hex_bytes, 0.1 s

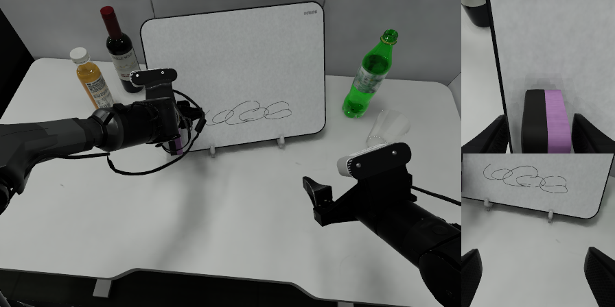R 159 447 230, -32 57 76, 92 0 39, 79. L -134 561 433, -10 77 63, 99 0 17, 48. Camera 685, 0 86 52, 100 0 0

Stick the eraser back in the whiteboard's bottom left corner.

8008008008008008003618017F6799800800800859
